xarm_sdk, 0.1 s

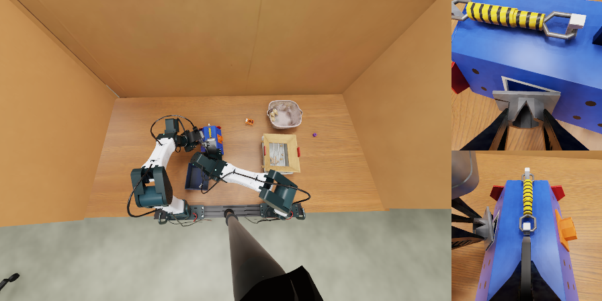R 320 104 127, 82 8 -57, 9 -100 0, 6. L 373 181 99, 32 -54 -78, -93 -35 -14, 28. Camera 19 35 896, 35 -1 -94, -2 -100 0
right.set_servo_cartesian([320.4, 104.4, 127.0, 179.8, -55.3, 5.6])
right.set_gripper_position(54)
left.set_servo_cartesian([372.9, 180.8, 98.8, -170.0, -37.5, -75.3])
left.set_gripper_position(258)

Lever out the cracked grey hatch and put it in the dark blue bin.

right.set_gripper_position(0)
left.set_servo_cartesian([371.2, 180.1, 99.9, -169.8, -37.0, -74.5])
left.set_gripper_position(0)
